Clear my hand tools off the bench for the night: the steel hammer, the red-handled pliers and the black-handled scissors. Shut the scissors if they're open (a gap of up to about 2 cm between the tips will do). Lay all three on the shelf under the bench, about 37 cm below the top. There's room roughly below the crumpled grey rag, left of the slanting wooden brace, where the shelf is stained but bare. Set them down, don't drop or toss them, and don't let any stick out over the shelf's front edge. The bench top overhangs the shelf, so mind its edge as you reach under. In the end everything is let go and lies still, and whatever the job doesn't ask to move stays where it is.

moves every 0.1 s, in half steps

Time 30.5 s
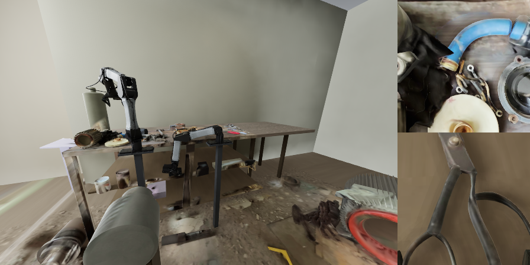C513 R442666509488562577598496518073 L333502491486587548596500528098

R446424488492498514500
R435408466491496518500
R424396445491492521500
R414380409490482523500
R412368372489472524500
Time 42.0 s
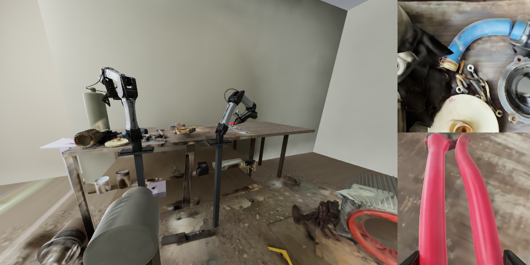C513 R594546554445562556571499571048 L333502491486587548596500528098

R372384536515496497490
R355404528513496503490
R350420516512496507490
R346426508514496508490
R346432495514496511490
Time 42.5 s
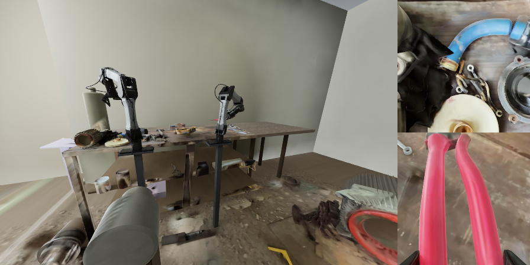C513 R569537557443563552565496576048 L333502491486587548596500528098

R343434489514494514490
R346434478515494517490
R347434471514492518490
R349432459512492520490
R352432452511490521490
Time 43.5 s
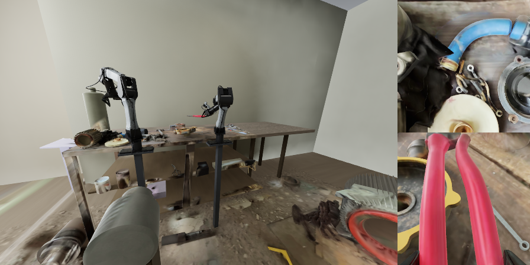C513 R508528539426555539546499589048 L333502491486587548596500528098

R440482466494500511490
R468478482499504507490
R485472493505504507490
R496468502509504505490
R496466502513502506490
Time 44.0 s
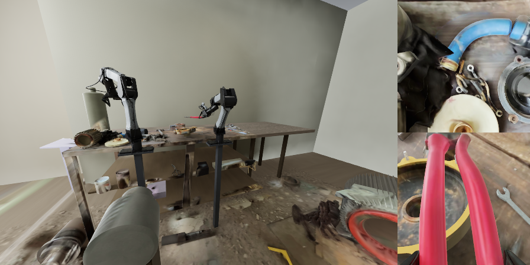C513 R503530536426557535547506588048 L333502491486587548596500528098

R494464501513500506490
R494464498515498507490
R494462498515498507490
R494462498515496507490
R493462499516496505490
R493462499516496505490
R494462498516496505490
R493462499516496505490
R493462499516496505490
R494462498516496505490
R493462499516496505490
R493462499516496505490
R493462499516496505490
R493462499516496505490
R494462498516496505490
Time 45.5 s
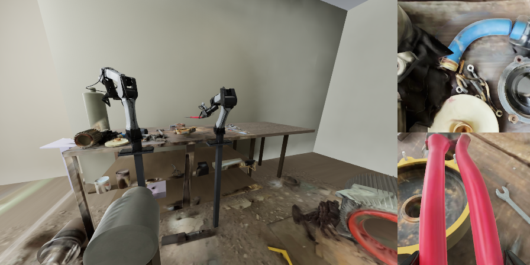C513 R503530536426557536547505588048 L333502491486587548596500528098

R493464499513496506490
R494470501511498506490
R494474501509498505490
R494476501509498505490
R496476499508498503490
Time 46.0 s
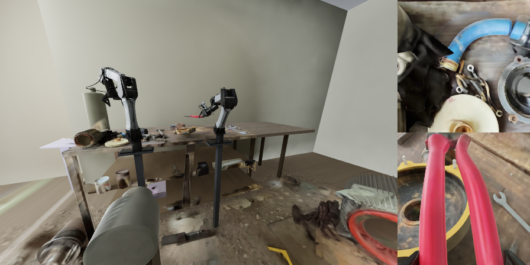C513 R503529536426556538547503588048 L333502491486587548596500528098

R496478499506498505490
R496478499506498505490
R496478499506498505490
R481468482511494506490
R468458467515492507490
R445462447514488508490
R436480436508490506490
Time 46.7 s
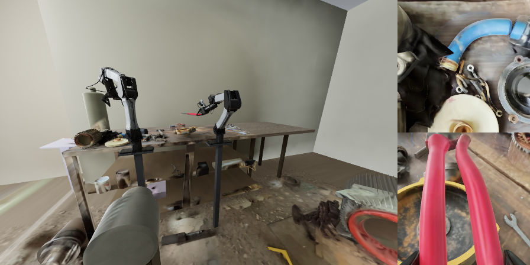C513 R495522529420549535539497592048 L333502491486587548596500528098

R424510419496490502490
R420526411488494499490
R423536404488500496490
R429540403489506494490
R442542403492512497490
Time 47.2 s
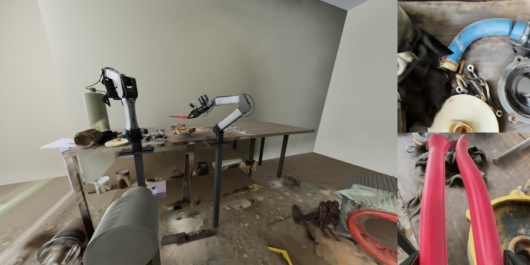C513 R477527503415550514517500599048 L333502491486587548596500528098

R449542406497520500490
R462548406499526502490
R471556408500530503490
R484572416500536503490
R494580424502540504490
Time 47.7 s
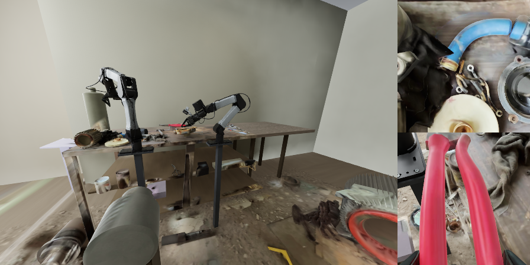C513 R467541466415553501504504600048 L333502491486587548596500528098

R506594438506546505490
R511602447509550507490
R511618473511556509490
R506626492514560511490
R495634519513560516490
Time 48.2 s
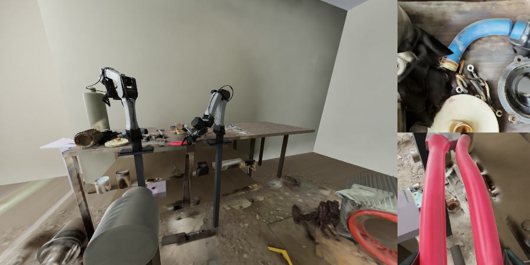C513 R470572447421560515517498599048 L333502491486587548596500528098

R485630526512556520490
R470622532510550526490
R464622533511544529490
R470626548513536528490
R478630564517532526490
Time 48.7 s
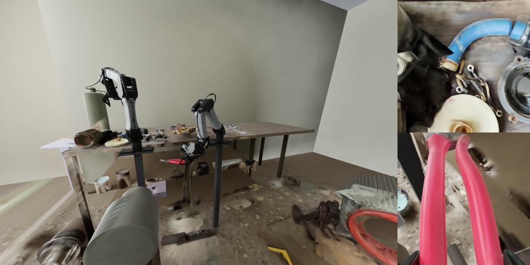C513 R467607445423558527534502594048 L333502491486587548596500528098

R490630587520530523490
R495630606523530523490
R503624625525530520490
R510622635528530517490
R488612638530534511490
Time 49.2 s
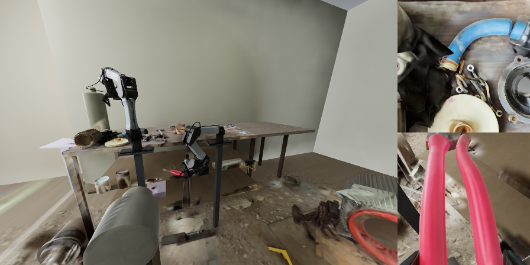C513 R464639459421551534544509589048 L333502491486587548596500528098

R462606633529536505490
R405566611523536503490
R365534587517534501490
R349502582512530497490
R350486583511528496490
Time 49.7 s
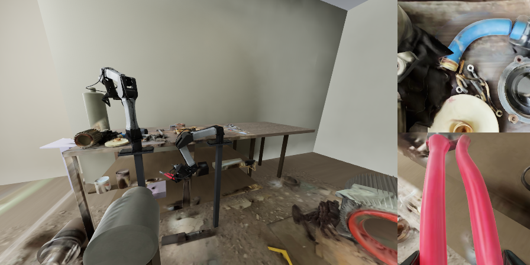C513 R443657475431553549559503580048 L333502491486587548596500528098

R356468595511526496490
R345452599510526500490
R345442602511524506490
R350438603510522510490
R382458595513518510490
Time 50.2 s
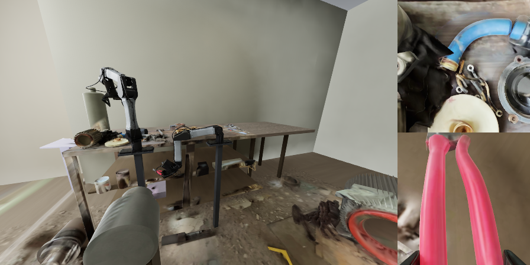C513 R419658489440559555567499574048 L333502491486587548596500528098

R418490588514516508490
R468526569514514501490
R515556555515512491490
R531560545513512490490
R522544540514512496490
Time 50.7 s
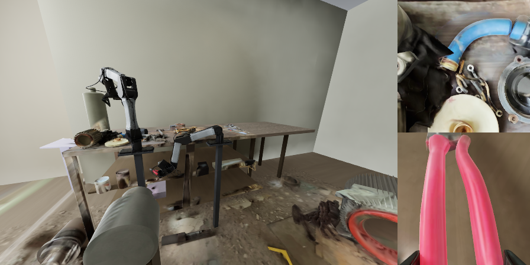C513 R407664497440558555568501573048 L333502491486587548596500528098

R505520539514514501490
R497506539515514504490
R500500538515516504490
R507502539514516501490
R512502540513516500490
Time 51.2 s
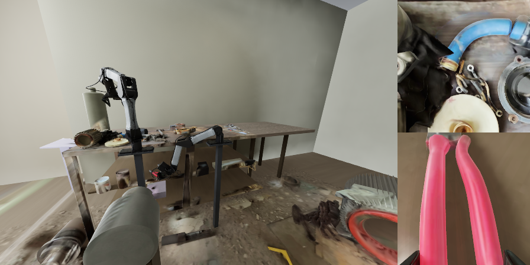C513 R405667497439557555568502574048 L333502491486587548596500528098

R515498540513516500490
R517498539513516500490
R519498540514516498490
R519498540514516498490
R520498539514516498490
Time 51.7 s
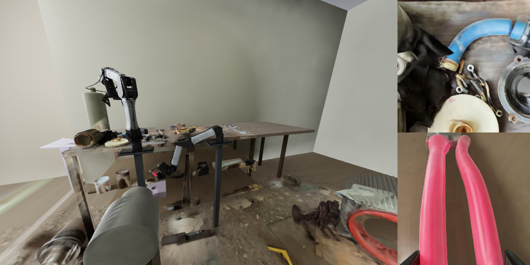C513 R405667497439557555568502574048 L333502491486587548596500528098

R520498539514516498490
R520498539514516498490
R519498540514516498490
R520498539514516498490
R520498539514516498490
R520498539514516498490
R520498539514516498490
R520498539514516498490
R520498539514516498490
R520498539514514498490
R518496535511514499490
R514496524510510500490
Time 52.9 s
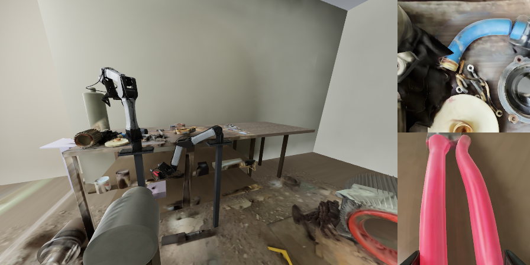C513 R406668499441556558570500572048 L333502491486587548596500528098

R511496519507508501490
R511496519507508501490
R511496519507508501524
R511496519507508501524
R511496519507508501520
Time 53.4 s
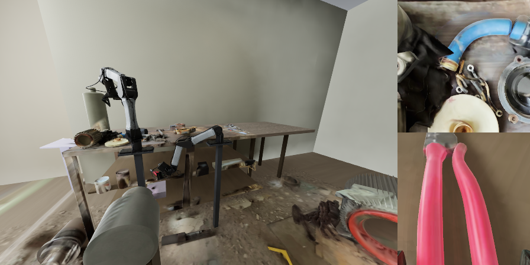C513 R406667500441554560571500570070 L333502491486587548596500528098

R511504511504504498500
R509506507
R508508506
R490484503500500500500
R470460502499500504500
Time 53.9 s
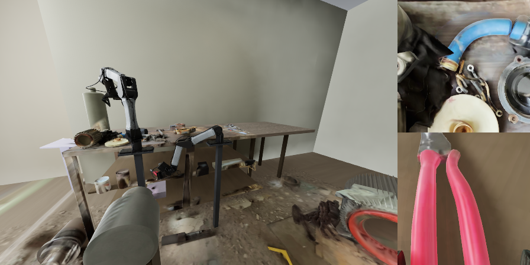C513 R406666501442552563572498569070 L333502491486587548596500528098

R469450501498500506500
R466442501498500506500
R463432501497498508500
R462430496498498509500
R470430489498496506500
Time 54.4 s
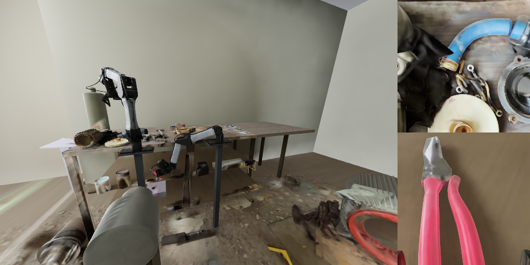C513 R404659503441551563573500568070 L333502491486587548596500528098

R477434484498496503500
R472416478498496506500
R462394470497496510500
R482390448491498508500
R505394432488500506500
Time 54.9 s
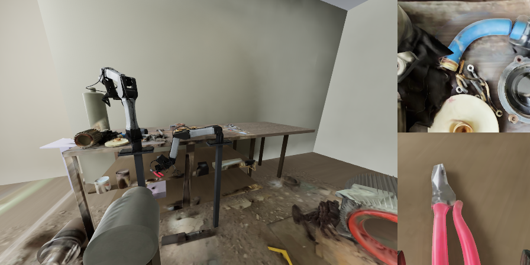C513 R404647501442551563574500567070 L333502491486587548596500528098

R546412406482500501500
R578428391480502497500
R604450394481506492500
R612464407482508491500
R603470431485510493500
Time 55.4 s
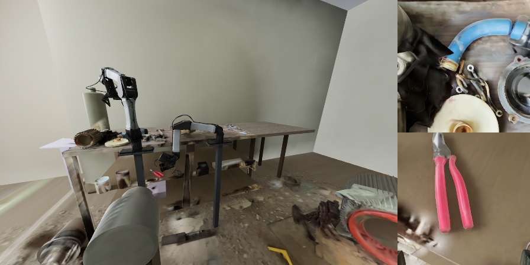C513 R424638485449562560575497566070 L333502491486587548596500528098

R592472448487510497500
R571476462490510500500
R558480469493508499500
R534480476495504503500
R515478481496502505500
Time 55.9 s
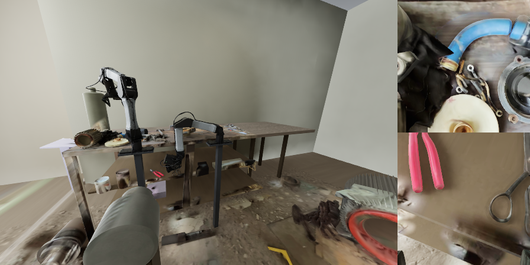C513 R438638481455565561578496562070 L333502491486587548596500528098

R502478481
R496476482
R498476480
R496476479
R496476479
R496476479
R496476479
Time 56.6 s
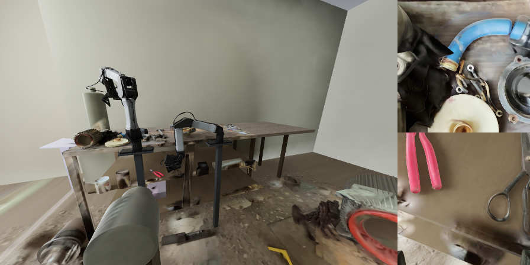C513 R438638481455565561579497561070 L333502491486587548596500528098

R496476479
R498482483
R502492491
R507502501
R509504502
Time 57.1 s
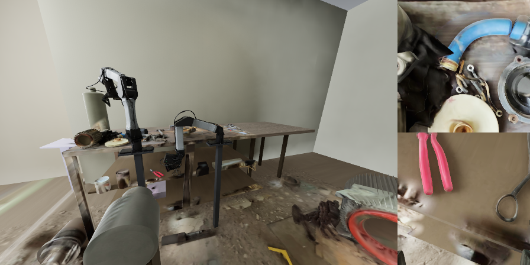C513 R436635479453565560578499562070 L333502491486587548596500528098

R507504501
R507504501
R507504501
R506504502
R506504502
R506504502
R506502502
R506502502
R504502501
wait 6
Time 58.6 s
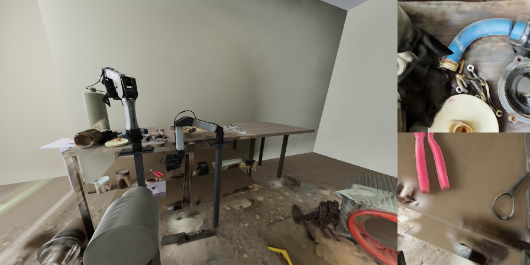C513 R437635479454565560578498562070 L333502491486587548596500528098

R506490489499500502479
R512482481496500505479
R523458457494500511489
R530440442492500514500
R540412430493498512500
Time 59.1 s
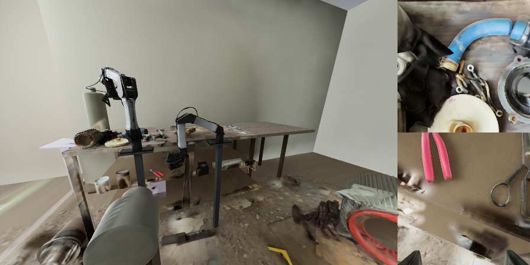C513 R443628472452566558577500564050 L333502491486587548596500528098

R546394429494500511500
R527368443494502511500
R503352457492502514500
R485342480492504514500
R479342494493502509500
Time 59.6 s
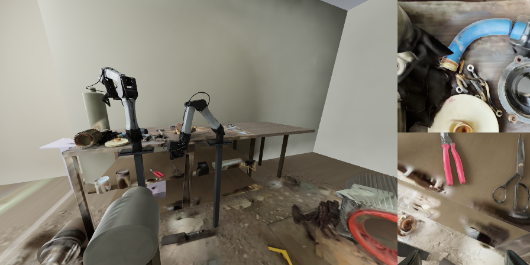C513 R448598462449567555575504566050 L333502491486587548596500528098

R480350512495502506500
R478354528496500502500
R474370549495500496500
R467380561498500493500
R457396571497500490500
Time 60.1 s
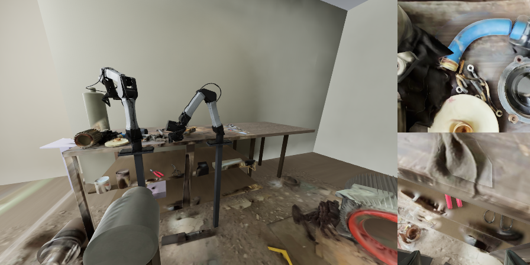C513 R446569471452568555577503563050 L333502491486587548596500528098

R452410577498498486500
R442414589497498488500
R433412595496498492500
R421414603495500496500
R413420610496500499500
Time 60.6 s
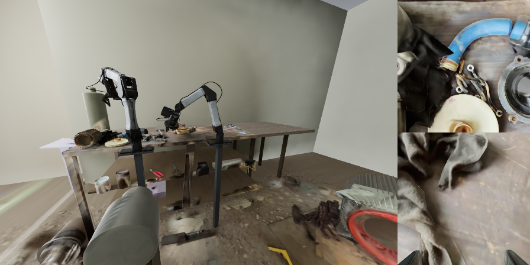C513 R435550492459571557581500559050 L333502491486587548596500528098

R406444619497500498500
R405478624499500492500
R405520627498502486500
R405538627497502488500
R406550629499502492500
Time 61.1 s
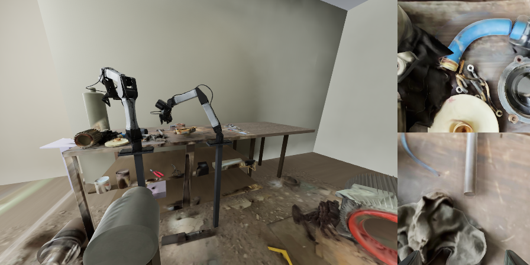C513 R417542519462571560585501553050 L333502491486587548596500528098

R410558633499504492500
R422568627501502493500
R431576619501502496500
R449582597
R458584579500498497500
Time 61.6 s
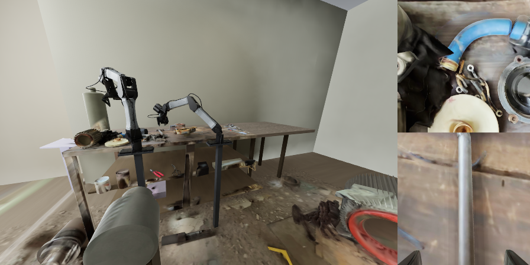C513 R404552542466570563588499548050 L333502491486587548596500528098

R469580552
R477576535
R484558520
R489544514
R492540514
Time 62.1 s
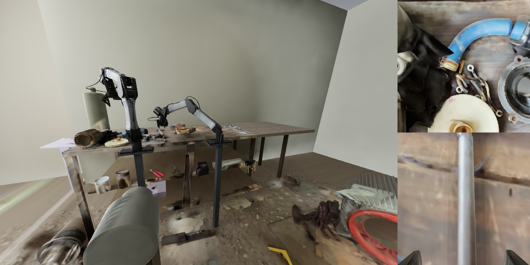C513 R402557546466570563587499549050 L333502491486587548596500528098

R492540514
R492540514
R492540514
R492540514
R492540514
R496536512
R498520506
